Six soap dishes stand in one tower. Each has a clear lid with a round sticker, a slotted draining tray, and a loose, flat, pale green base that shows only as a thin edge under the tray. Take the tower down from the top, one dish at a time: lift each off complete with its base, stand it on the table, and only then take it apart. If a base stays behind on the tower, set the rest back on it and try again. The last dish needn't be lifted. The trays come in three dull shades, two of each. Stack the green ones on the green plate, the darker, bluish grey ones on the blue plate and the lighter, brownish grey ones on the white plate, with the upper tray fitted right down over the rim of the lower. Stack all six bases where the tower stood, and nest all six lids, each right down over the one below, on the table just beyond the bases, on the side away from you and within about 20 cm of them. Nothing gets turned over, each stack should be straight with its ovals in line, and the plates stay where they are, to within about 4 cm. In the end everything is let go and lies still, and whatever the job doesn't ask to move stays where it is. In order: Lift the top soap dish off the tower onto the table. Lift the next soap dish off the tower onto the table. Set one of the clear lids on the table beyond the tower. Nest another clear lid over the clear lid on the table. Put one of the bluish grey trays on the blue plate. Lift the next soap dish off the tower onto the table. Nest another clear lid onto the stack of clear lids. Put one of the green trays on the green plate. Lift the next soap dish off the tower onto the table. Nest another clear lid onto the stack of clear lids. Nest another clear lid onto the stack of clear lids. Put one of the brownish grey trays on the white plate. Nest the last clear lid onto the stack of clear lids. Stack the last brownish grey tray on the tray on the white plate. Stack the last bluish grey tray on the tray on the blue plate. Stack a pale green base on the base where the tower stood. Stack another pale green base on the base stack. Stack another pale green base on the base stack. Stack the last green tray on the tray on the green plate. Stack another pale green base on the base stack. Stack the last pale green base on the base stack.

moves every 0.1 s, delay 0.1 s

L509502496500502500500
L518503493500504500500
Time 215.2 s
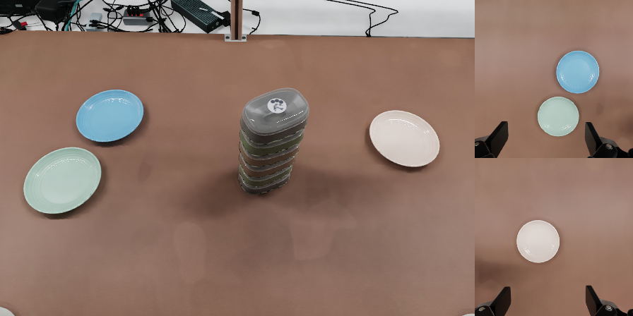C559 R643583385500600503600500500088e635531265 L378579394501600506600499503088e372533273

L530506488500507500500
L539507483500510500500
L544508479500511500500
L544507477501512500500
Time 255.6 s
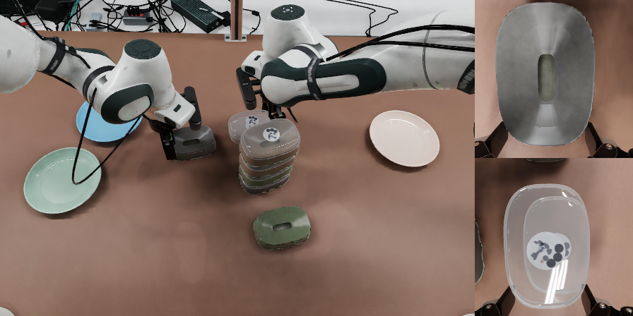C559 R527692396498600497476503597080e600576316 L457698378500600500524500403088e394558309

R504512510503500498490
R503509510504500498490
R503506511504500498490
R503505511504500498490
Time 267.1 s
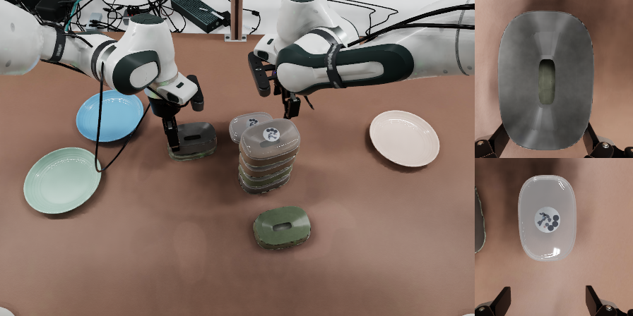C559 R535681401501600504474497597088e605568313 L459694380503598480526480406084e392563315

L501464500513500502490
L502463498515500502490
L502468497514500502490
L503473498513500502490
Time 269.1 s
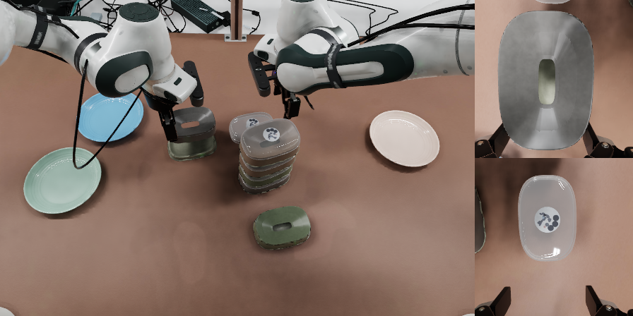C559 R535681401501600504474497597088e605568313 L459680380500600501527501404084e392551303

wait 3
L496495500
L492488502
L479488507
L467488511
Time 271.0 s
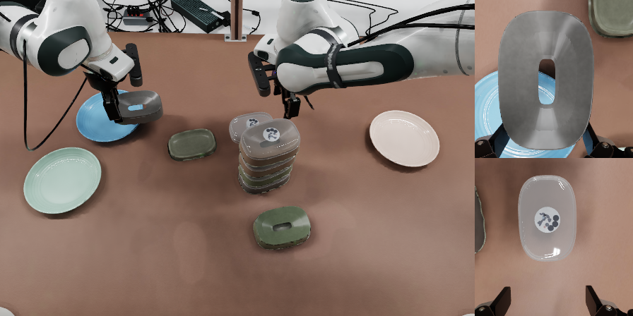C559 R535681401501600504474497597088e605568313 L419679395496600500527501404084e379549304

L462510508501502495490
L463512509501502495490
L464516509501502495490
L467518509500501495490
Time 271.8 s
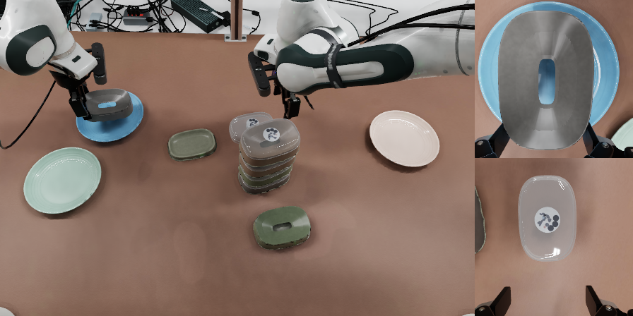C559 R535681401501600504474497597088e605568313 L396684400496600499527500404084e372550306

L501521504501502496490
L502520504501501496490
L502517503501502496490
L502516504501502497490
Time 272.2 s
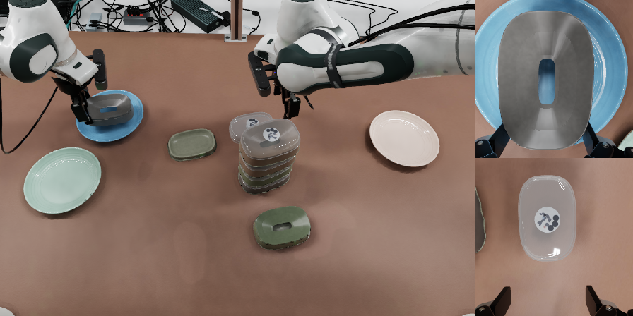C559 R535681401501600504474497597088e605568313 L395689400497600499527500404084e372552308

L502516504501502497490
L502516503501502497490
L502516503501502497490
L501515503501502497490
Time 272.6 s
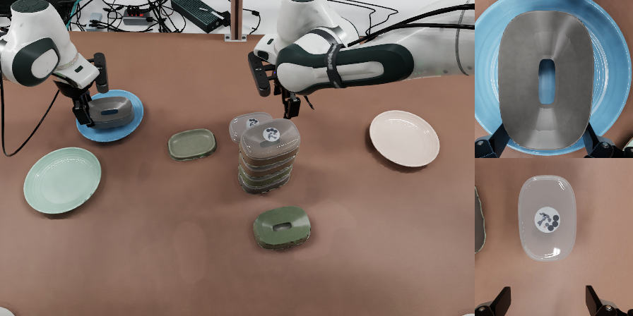C559 R535681401501600504474497597088e605568313 L395692400498600499527499404084e371553310

L501513503502502498490
L501510504502502498490
L501508504502502498490
L501507503501502498490
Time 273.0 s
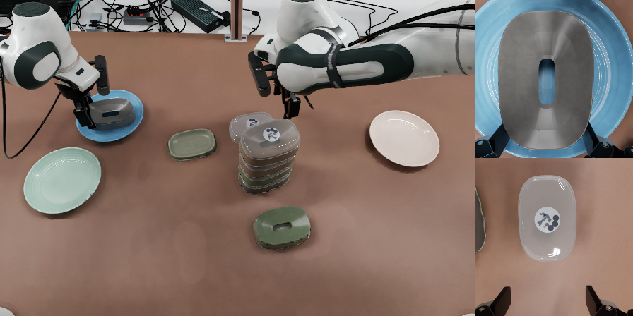C559 R535681401501600504474497597088e605568313 L395694400498600499527499404084e371554310

L501507503501502498490
L501507503501502498490
L501506502
L501506501
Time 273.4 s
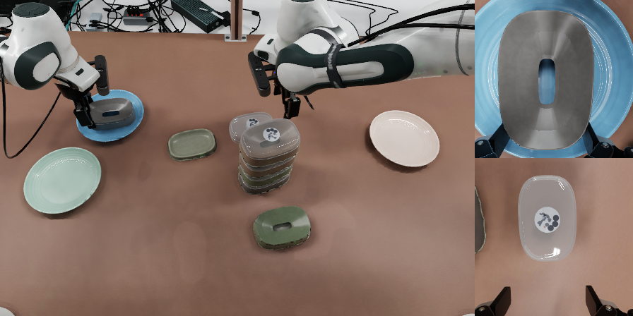C559 R535681401501600504474497597088e605568313 L395694401499600500526500403084e371555311

L501504500
L501503499
L501501499
L502500499
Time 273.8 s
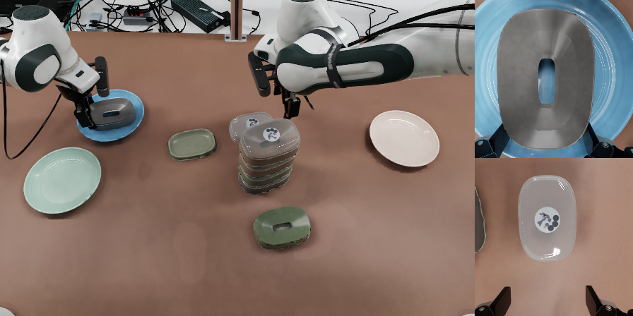C559 R535681401501600504474497597088e605568313 L395696401499600500525500403084e371555311

L502499499
L502499499
L502499499
L502499499
L501499499
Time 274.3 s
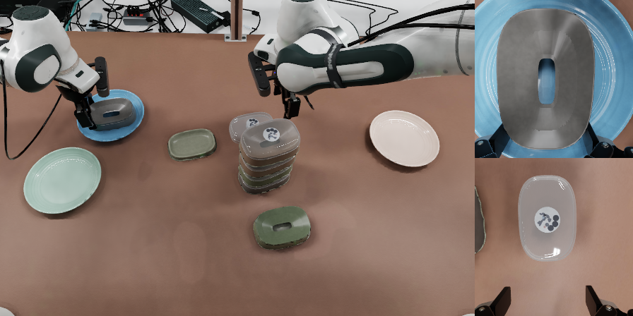C559 R535681401501600504474497597088e605568313 L395696401500600500525500403084e371555311

hold
hold
hold
hold
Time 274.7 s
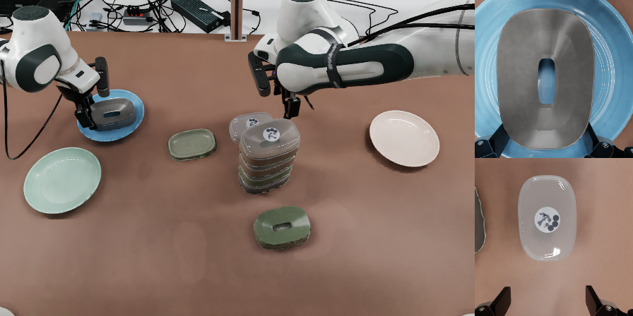C559 R535681401501600504474497597088e605567313 L396696401500600500525500403084e371555312

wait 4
R502491496 L500499499500500500514
R505483492500498500500 L500499499500500500505
R510474484499497500500 L500499499500500500505
R516466475499496500500
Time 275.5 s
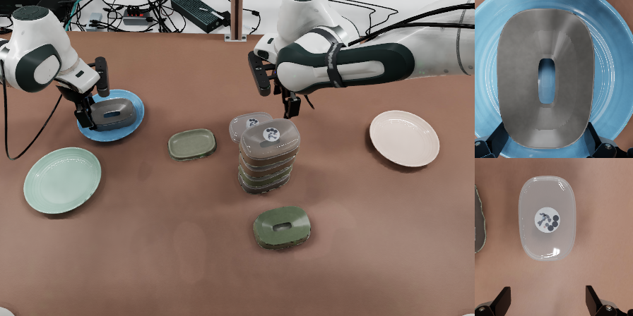C559 R535680401500600504473496596088e606566313 L396696401500600500525500403088e371555312

R521461466498495499500 L493495496
R524460461498495499500 L486492493
R523460457498495499500 L484480492
R522461456498495498500 L483469491
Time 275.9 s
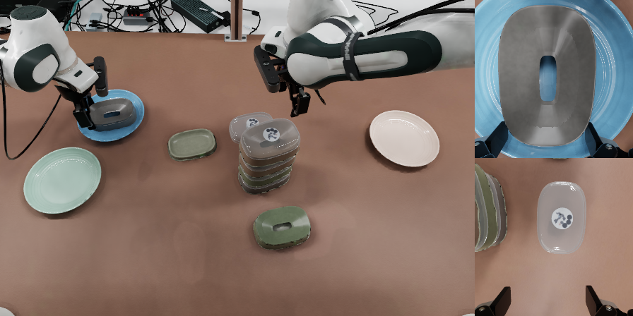C559 R538670395499600503469497595088e609558307 L394696401501600500525500403088e370555311

R519463455499495498500 L487463490
R517464455499495498500 L490461489
R514464454498495498500 L494471489
R511466457498496498500 L497483489
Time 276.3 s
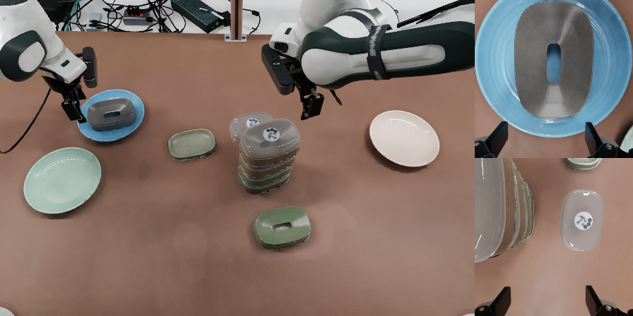C559 R541660384498600502464498593088e614548298 L391687401501600500525499403088e369551307

R510473466499497498500 L498493490
R508477471499497498500 L499499491
R507481475499498498500 L498500492
R506483477 L498499494
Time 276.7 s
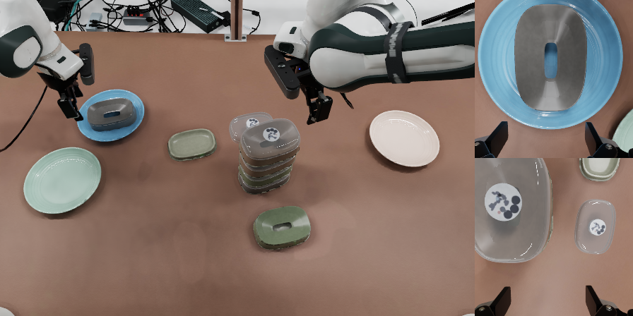C559 R542653376499600501461498592088e616542290 L390684400501600500525499403088e369549305

R505484480499498498500 L498497495
R505487484 L499496497
R505488486 L499496499
R505488487 L499497500
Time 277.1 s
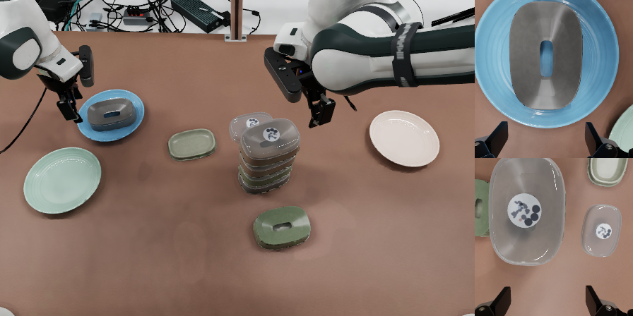C559 R542650371499600501459499591088e616540287 L390684399501600499525499403088e369549304

R505488487
R505487486499499499500
R505487486 L500502501
R506488488 L500502502
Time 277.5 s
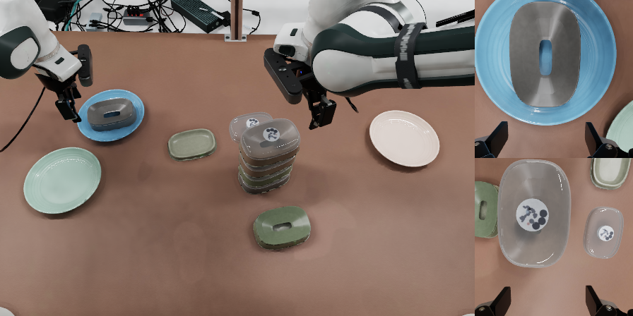C559 R541649369499600500459499591088e617539285 L390683398500600500525499403088e369548303

R506490491 L500502502
R506491493 L500502502
R506493494 L500502502
R505493494 L500502501
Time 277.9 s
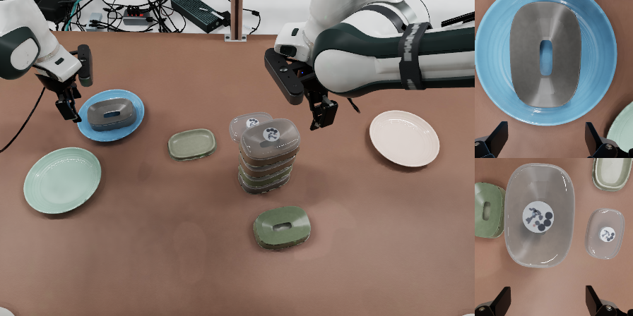C559 R542648368499600501458499591088e617539284 L390684398500600500525500403088e369548303

R505493494 L500502501
R504493495 L501502501
R503495496 L501502501
R502497498 L501502501
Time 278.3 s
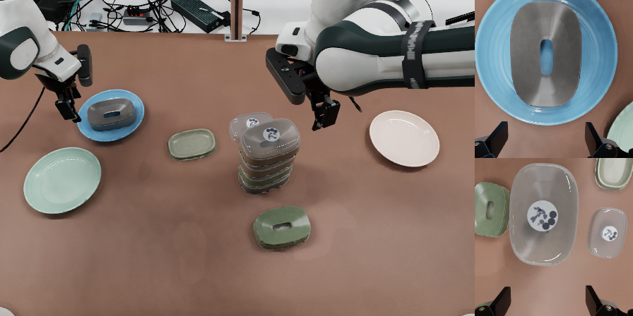C559 R543647367500600500458500591088e617538283 L390684398500600500525500403088e369548303

L501502501
L501502501
R499502501 L501502501
R499501501
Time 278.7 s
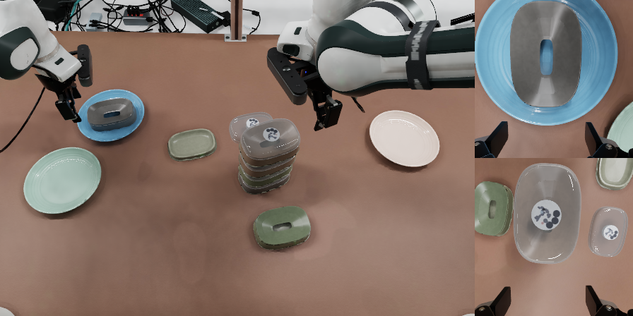C559 R543646366500600500458500591088e618538282 L390684398500600500525500403088e369548304

R498501502
R498501502
R498501502
R498501502
R498501502
R498501502
R498501502
R498501502
R498501502
R498501502
R498501502
R498501502
R498501502
R498501502
R498500502
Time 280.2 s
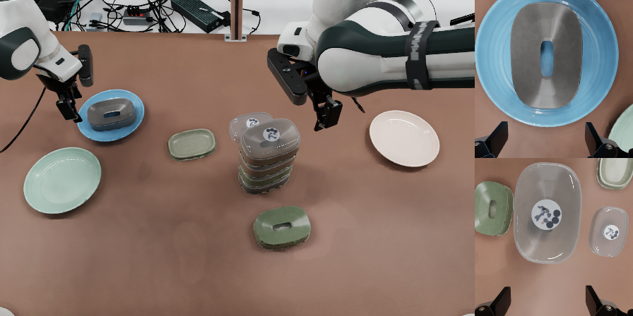C559 R543646366500600500458500591088e618538282 L390684399501600500525500403088e369548304

hold
hold
hold
hold
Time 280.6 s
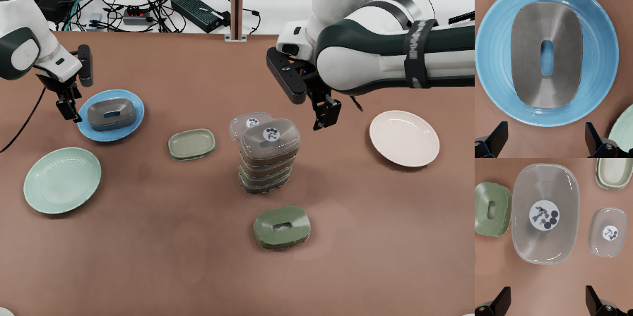C559 R543646367500600500458500591088e618538283 L390684399501600500525500403088e369548304

hold
R499512498500501500500
R497523497500502500500
R496536495500504500500
R496543493500505499500
R498536493501506498500
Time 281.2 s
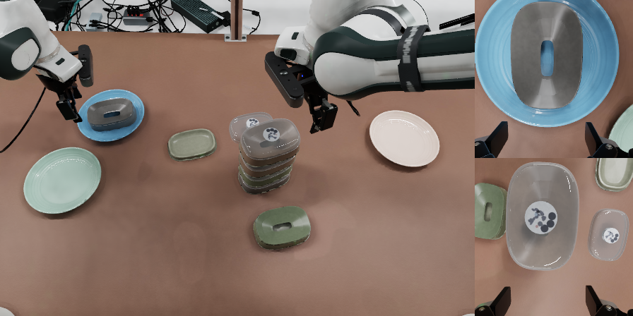C559 R541651367498600499459500591088e617539285 L390684399501600500525500403088e369548304

R499531494502506498500
R501524496503505497500
R503518497504504496500
R503515496504504496500
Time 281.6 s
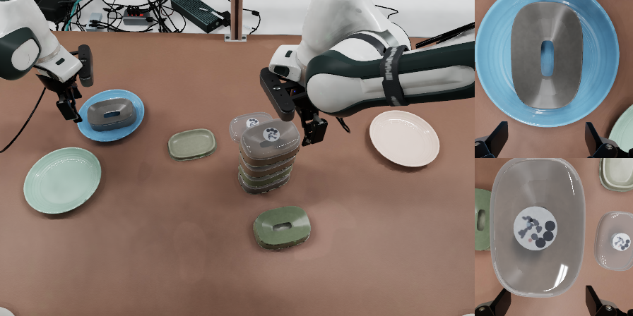C559 R539661365497600497462502592088e616542289 L390684399501600500525500403088e369548304

R502513496504503496500
R503511496504503497500
R504509497504502497500
R506506498504502496500
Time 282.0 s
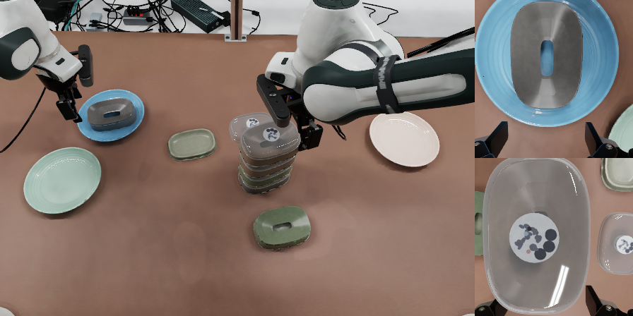C559 R538664364497600497463502593088e615543290 L390684399501600500525500403088e369548304

R507504499504502496500
R507503500504502496500
R507503500503502496500
R508503500503502496500
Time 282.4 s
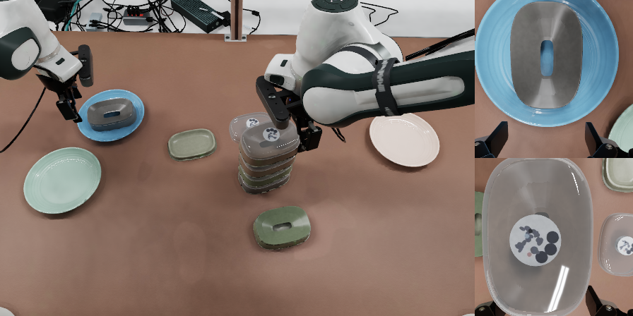C559 R538665364497600497463502593088e615543290 L390684399500600500525500403088e369548304

R503503498503502497500
R499502496
R497501496
R495499497
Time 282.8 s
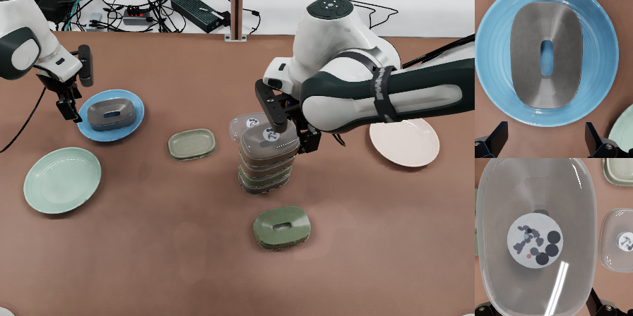C559 R538666363500600499464501593088e614543290 L390684399500600500525500403088e369548304

R495499497
R497499498
R498499500
hold
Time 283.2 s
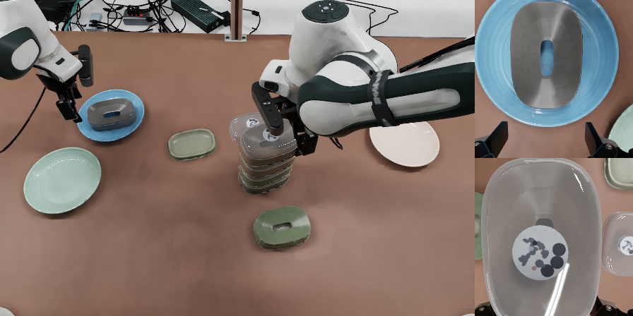C559 R536666362500600500465500594088e613543290 L390684399500600500525500403088e369548304

R500499502
R500499502
R500499502
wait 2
R500499501500500500486 L508499494
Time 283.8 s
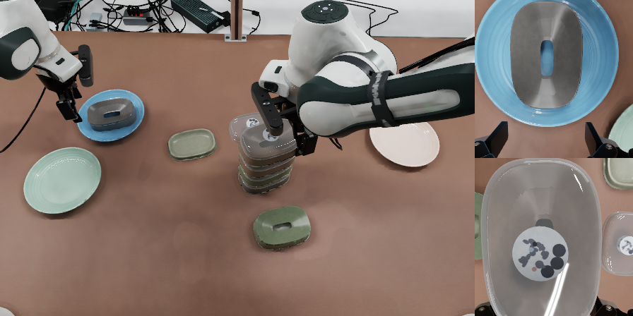C559 R536666362500600500465500594088e613543290 L390684399500600500525500403088e369548304

R500499501500500500486 L517498489
R500499501500500500487 L527497481
R500499500500500500491 L535497474
R501490499500500500491 L538496467
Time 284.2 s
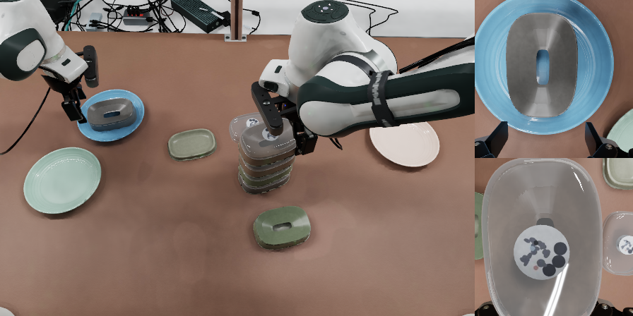C559 R537666362500600500465500594083e613543290 L395684397501600499525499403088e371548304

R502481498500500500491 L537493464
R510474500 L535491463
R520468500 L534490464
R534473501499501500490 L533490465
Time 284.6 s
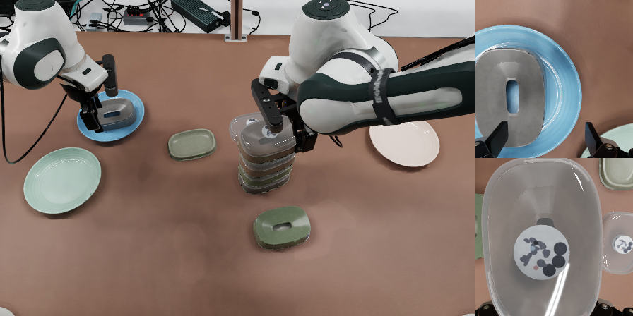C559 R537663363500600501465499594083e614542289 L408685389500600497525497403088e375547302

R544481501 L533491465503501500500
R551491500497501501490 L533492466503501500500
R553497497496501501490 L534493466503501500500
R552499496496501502490 L534494466
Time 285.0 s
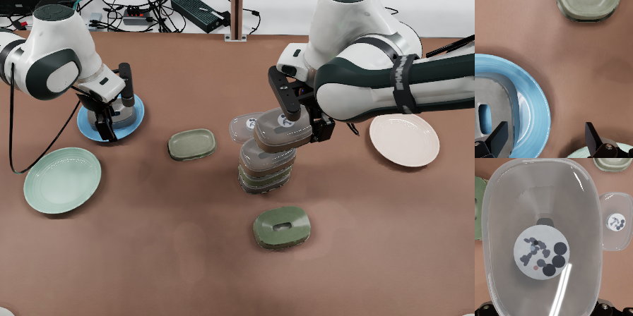C559 R547659367502600503468498595083e617539285 L420684381500600497525498403088e378544298

R549499496497501502490 L533494467503500500500
R547499497498500503490 L533494467503500500500
R546499497499500503490 L532494468503500500500
R545502497499500504490 L532494468503501500500
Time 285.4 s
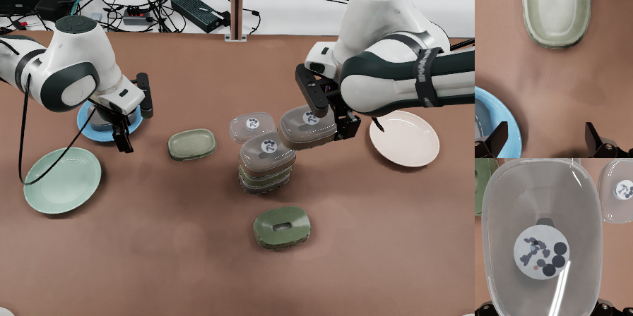C559 R562661370503600501470500595083e621538283 L432684373500600497525497403088e382543296

R544504497499501504490 L532494469503501500500
R539513496499501503490 L531495469503501500500
R534521495499501503490 L531495469504501500500
R524530494499501503490 L531496470504501500500
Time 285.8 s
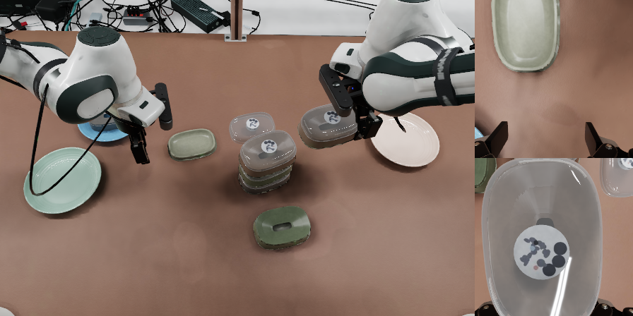C559 R575664372503600501472500596083e623537282 L444683364500600497525497403088e386543294

R517537494499500503490 L531496470504501500500
R511543495498500503490 L531496470503501499500
R508547497 L531497471503501499500
R508549499499500502490 L532498472503501499500
